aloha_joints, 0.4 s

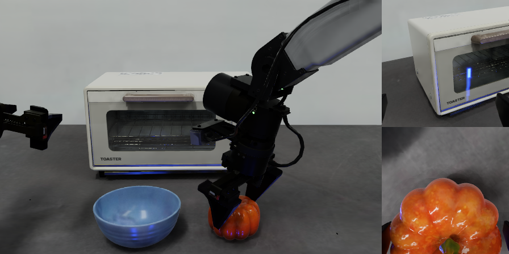R joints 50 94 58 -38 2 0, 216 -49 36, 17 18 -97, 77 -64 2, 86. L joints 19 22 8 11 41 6, 256 269 188, 93 -37 -7, -38 -92 -7, 88. Camera -343 30 339, 96 -2 -28, -2 -100 0
[0.332, 0.376, 0.137, 0.184, 0.718, 0.107, 1.00, 0.881, 1.648, 1.011, -0.667, 0.032, 0.007, 0.98]

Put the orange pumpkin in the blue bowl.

[0.332, 0.376, 0.137, 0.184, 0.718, 0.107, 0.96, 0.881, 1.648, 1.010, -0.660, 0.032, 0.006, 0.95]
